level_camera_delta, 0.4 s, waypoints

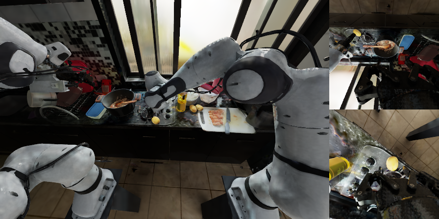R -82 620 559, -1 100 3, -84 1 -54, 77. L -420 304 488, 5 86 51, -100 3 4, 87. Camera 717, -3 71 70, 100 4 0

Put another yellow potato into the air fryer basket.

R484508500497499500499
